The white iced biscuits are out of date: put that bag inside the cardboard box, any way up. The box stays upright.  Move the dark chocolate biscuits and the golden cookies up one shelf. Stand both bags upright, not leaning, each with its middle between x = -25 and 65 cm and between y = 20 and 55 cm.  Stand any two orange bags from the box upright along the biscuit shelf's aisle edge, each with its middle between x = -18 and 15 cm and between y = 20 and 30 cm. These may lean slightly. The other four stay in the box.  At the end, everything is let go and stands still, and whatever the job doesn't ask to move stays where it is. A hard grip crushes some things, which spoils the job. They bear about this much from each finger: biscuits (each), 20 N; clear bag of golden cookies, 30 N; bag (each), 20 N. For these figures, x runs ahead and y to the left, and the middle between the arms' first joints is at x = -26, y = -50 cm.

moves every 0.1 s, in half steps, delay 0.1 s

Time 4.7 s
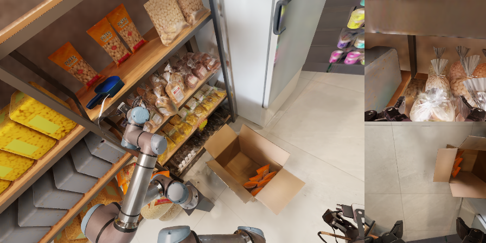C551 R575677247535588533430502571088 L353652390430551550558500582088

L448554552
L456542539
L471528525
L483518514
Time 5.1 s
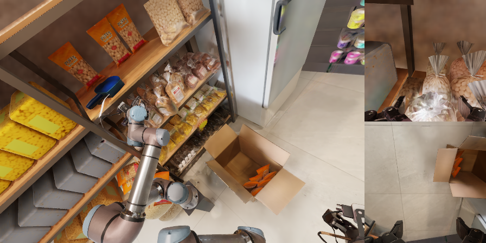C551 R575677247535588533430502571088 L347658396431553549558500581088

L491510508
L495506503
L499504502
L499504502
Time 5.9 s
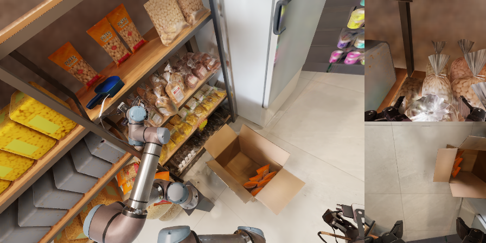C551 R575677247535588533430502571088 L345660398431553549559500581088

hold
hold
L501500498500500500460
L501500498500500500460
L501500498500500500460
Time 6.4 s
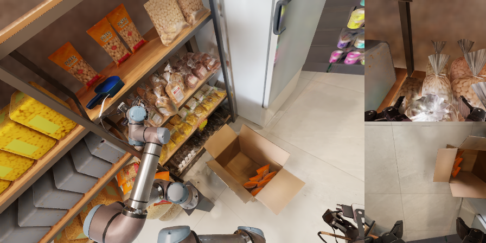C551 R575677247535588533430502571088 L345660398431553549559500581087

hold
L500498500502500501460
L500498500502500501460
L500498500502500501465
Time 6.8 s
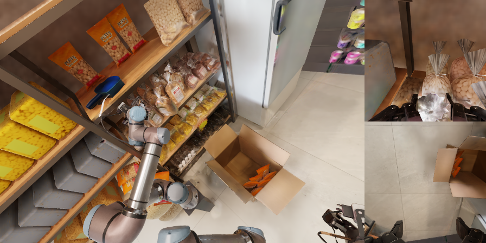C551 R575677247535588533430502571088 L345660398431553549559500581047

L500500500500500500466
L500500500500500500481
hold
hold
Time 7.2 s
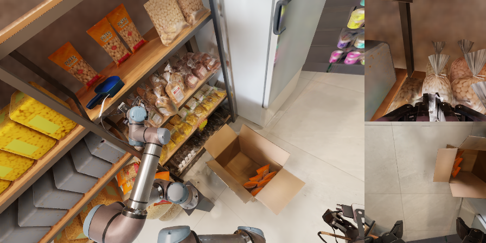C551 R575677247535588533430502571088 L345660398431553550559500581013

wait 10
L499492492
L499484483
L499476473
L500468469
L500464466
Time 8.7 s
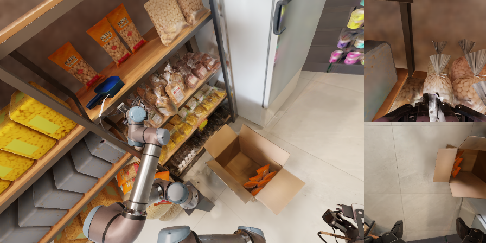C551 R575677247535588533430502571088 L345659396431553549559501581013

L500466466
L507470464
L514474465
L521476463
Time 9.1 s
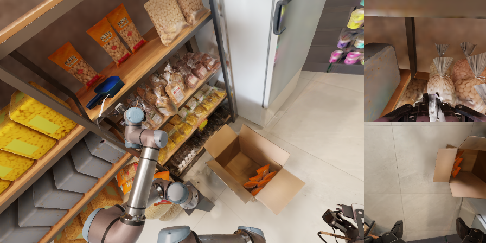C551 R575677247535588533430502571088 L346655392431553549559500581013

L524478463
L527480462
L525480464
L528484466
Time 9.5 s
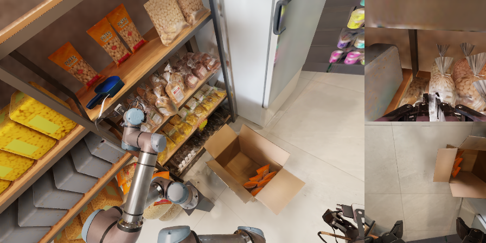C551 R575677247535588533430502571088 L348653388431553549559500581013

L533486468
L534488469
L537488469
L539490470
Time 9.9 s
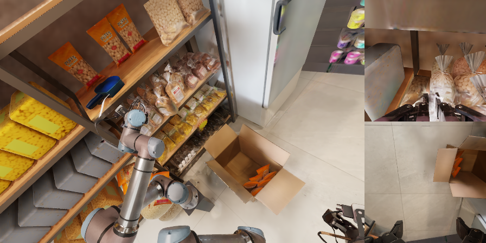C551 R575677247535588533430502571088 L352652384431553549559501581013

L537490471
L539490473
L539490476
L541492477
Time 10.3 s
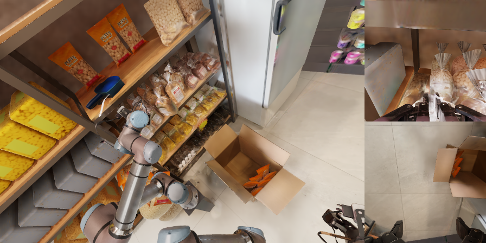C551 R575677247535588533430502571088 L357651381431553549559501581013

L539492478
L538492480
L537492481
L533492483
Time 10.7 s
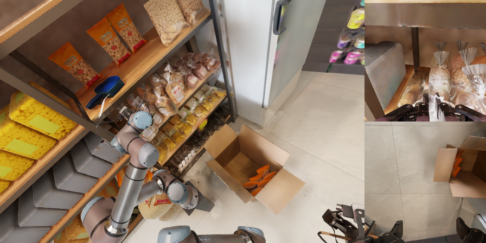C551 R575677247535588533430502571088 L362650378431553549558501581013

L530494486
L529496488
L525496489
L523496491
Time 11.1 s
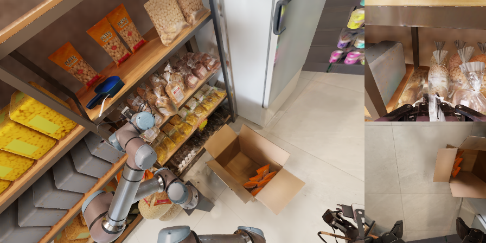C551 R575677247535588533430502571088 L366650376431553549558500581013

L521496491
L519496493
L519498493
L516498493
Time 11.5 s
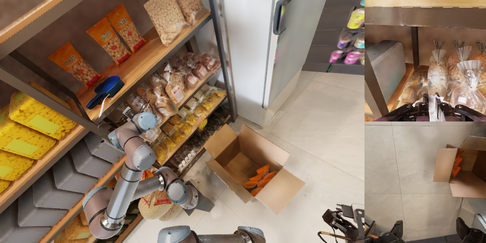C551 R575677247535588533430502571088 L368649375431553549558500581013

L515498495
L512498495
L511498496
L511498496
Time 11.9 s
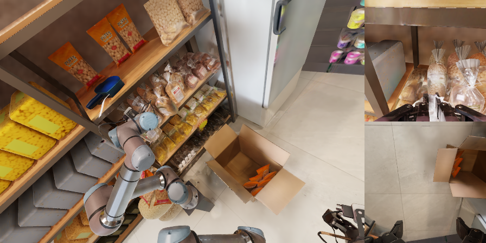C551 R575677247535588533430502571088 L370649374431553549558500581013

L511498496
L510498498
L510498498
L508498496
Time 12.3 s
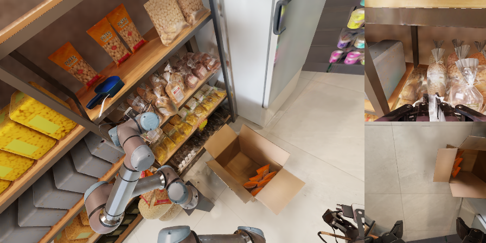C551 R575677247535588533430502571088 L371649374431553549558500581013

L508498496
L508498496
L508498496
L510498498
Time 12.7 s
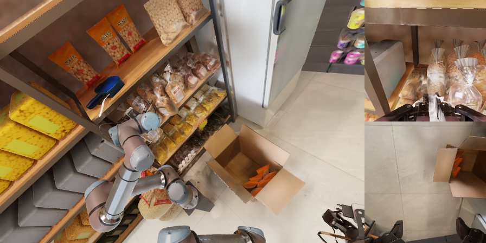C551 R575677247535588533430502571088 L372649373431553549558500581013

L508498499
L508498499
L506498500
L504498498
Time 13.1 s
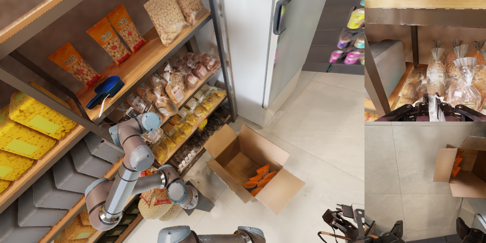C551 R575677247535588533430502571088 L373649373431553549558500581013

hold
hold
hold
hold
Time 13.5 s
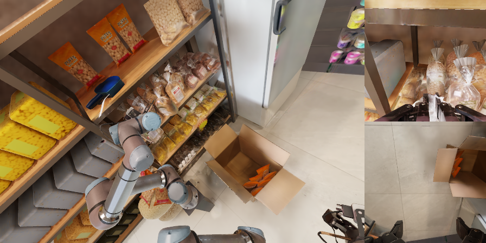C551 R575677247535588533430502571088 L373649373431553549559500581013

hold
L510504506
L539516522
L585538546500502497500
L641566572498504496500
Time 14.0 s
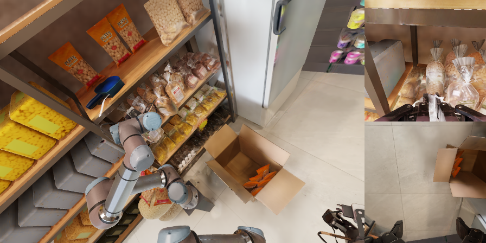C551 R575677247535588533430502571088 L375649374431553550559500581013

L698602595497504495500
L668590580498504496500
L706622585497504495500
L740658586497504495500
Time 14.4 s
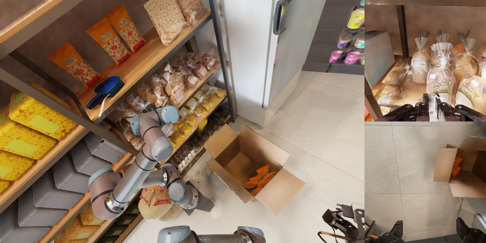C551 R575677247535588533430502571088 L394658383433555550560499580013

L698636566495504496500
L735680563495504496500
L672640541
L709688536497504497500
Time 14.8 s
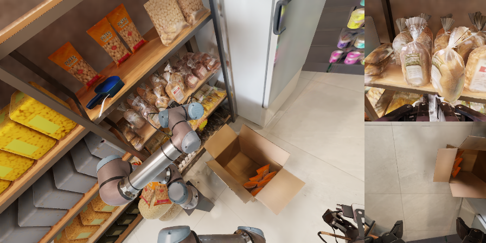C551 R575677247535588533430502571088 L420675392435557551561499579013

L657648523
L694702515498504496500
L647660507
L678718494498504496500
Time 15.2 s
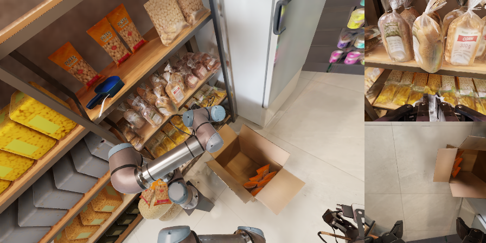C551 R575677247535588533430502571088 L442695396437558551562499578013

L633672492
L655728475497504497500
L614678477
L630730458
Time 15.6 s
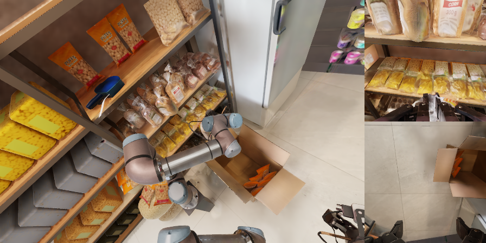C551 R575677247535588533430502571088 L461718395438559552564499577013

L595678465
L602724448497502497500
L596758430
L573712439
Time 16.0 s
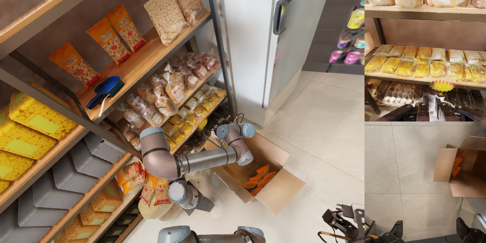C551 R575677247535588533430502571088 L475743390439560552564499577013

L562732427
L546732421497502500500
L532734417
L517720418
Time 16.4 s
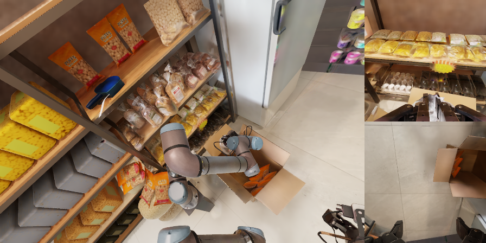C551 R575677247535588533430502571088 L484771382440561551565499576013

L506686429
L497638445
L494590464
L494552479
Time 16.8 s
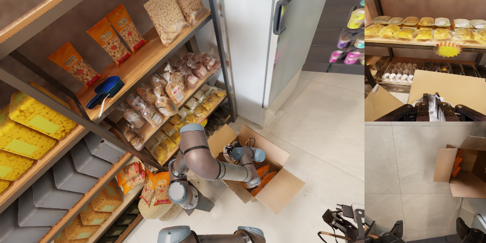C551 R575677247535588533430502571088 L486794373440561551565500576013

L495526490
L495514496
L497506497
L497500500
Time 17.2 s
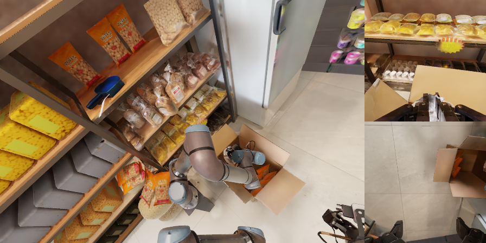C551 R575677247535588533430502571088 L486799371440561551565500576013

hold
L500496503
L500494503
L502494501
L502496501
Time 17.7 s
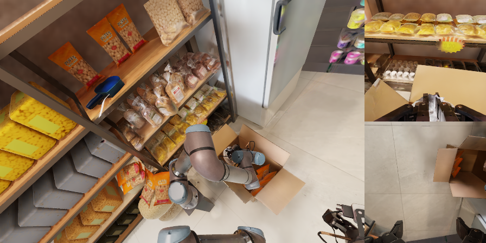C551 R575677247535588533430502571088 L485799371440561551565500576013

L503496503
hold
hold
hold
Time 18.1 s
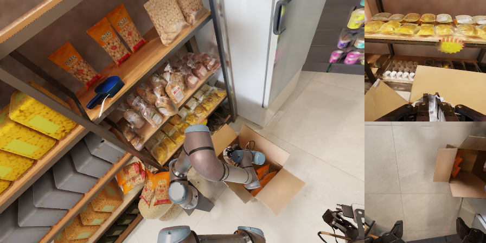C551 R575677247535588533430502571088 L485799371440561551565500576013

hold
L504510498
L513532500498496499500
L527568502498488499500
L541612504498480499500
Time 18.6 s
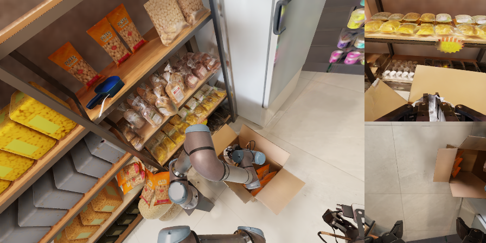C551 R575677247535588533430502571088 L486800371440562551565500576013

L551660504497472497500
L554708507498466496500
L550752506498462496500
L533706504500468497500
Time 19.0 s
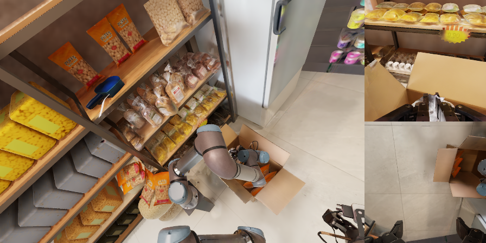C551 R575677247535588533430502571088 L492816372436563544557500582013

L521732503498466499500
L503754500498464499500
L497706497498470499500
L484730494498468499500
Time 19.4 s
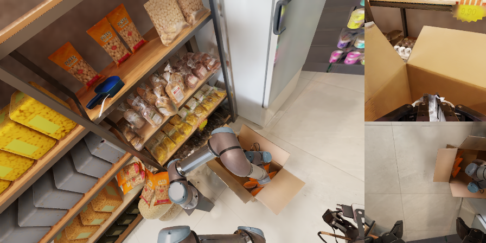C551 R575677247535588533430502571088 L496844373431564534545500590013

L467742490498466499500
L452756485500466500500
L456704487500472500500
L450690484500474500500
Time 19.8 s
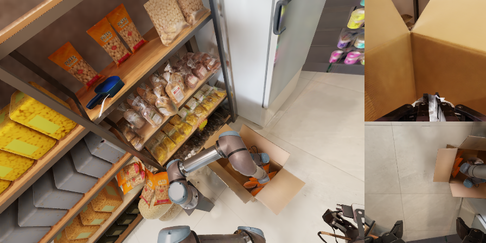C551 R575677247535588533430502571088 L494872372427564525532500595013

L450662484500478500500
L458628485500482500500
L466590487499488502500
L477556491499492502500
